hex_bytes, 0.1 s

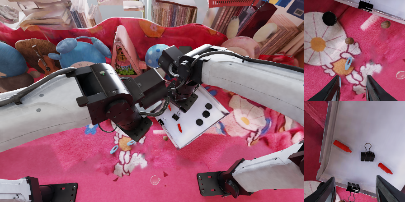R 110 447 248, 1 99 12, 77 6 -63, 52. L -34 409 138, 12 99 10, 76 -3 -64, 35. Camera 547, 3 86 50, 100 -4 0

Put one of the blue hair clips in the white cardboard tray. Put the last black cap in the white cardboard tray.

77F79A7FB7DF7E18066FF7687C67E980E7D57F49C3
